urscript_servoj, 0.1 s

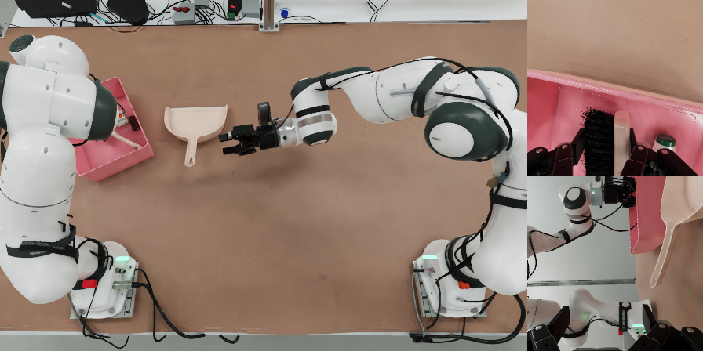R joints 32 43 19 -106 115 116 -69, 332 159 178, -20 98 0, 0 0 -100, 86. L joints 134 -44 -121 -123 -55 133 10, 525 659 41, -2 -2 -100, 64 -76 0, 53. Camera -95 21 1036, 36 1 -93, 0 -100 -1
servoj([0.5601, 0.7585, 0.3364, -1.8563, 2.0139, 2.0299, -1.1986]) # right
rq_move(8) # right
servoj([2.3451, -0.7629, -2.1142, -2.1533, -0.9523, 2.3279, 0.1691]) # left
rq_move(103) # left

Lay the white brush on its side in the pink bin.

rq_move(9) # right
servoj([2.3571, -0.7835, -2.1330, -2.1448, -0.9785, 2.3587, 0.1874]) # left
rq_move(220) # left
